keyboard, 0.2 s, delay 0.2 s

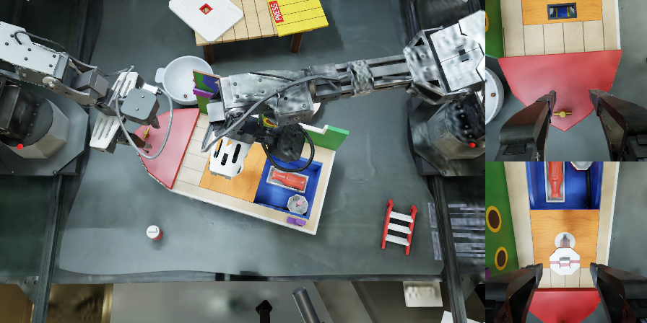R -13 658 225, 0 100 0, -30 0 -96, 54. L -177 693 270, 48 87 -15, -29 0 -96, 35. Camera 825, 1 95 30, 100 -1 0

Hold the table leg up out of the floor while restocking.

R> f6 L> x1
